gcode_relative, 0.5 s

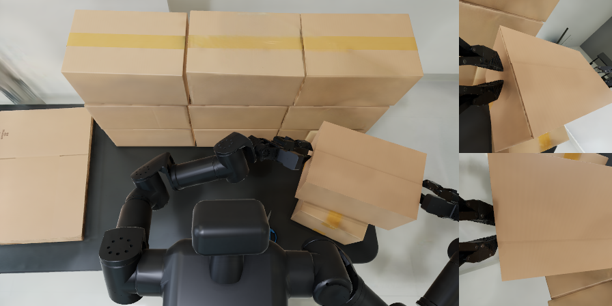R 273 -651 370, 58 10 -81, 80 -28 53, 18. L 403 -293 355, 16 -80 -58, -79 25 -56, 18. Camera -10 5 1444, 35 -2 -94, 0 -100 2

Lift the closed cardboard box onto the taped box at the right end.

T1 G91 G1 X-0.3 Y0.2 Z-4.7 A0.0 B0.0 C0.0 S18.4
T2 G91 G1 X-0.1 Y0.0 Z-4.0 A0.2 B-0.3 C-0.4 S18.2
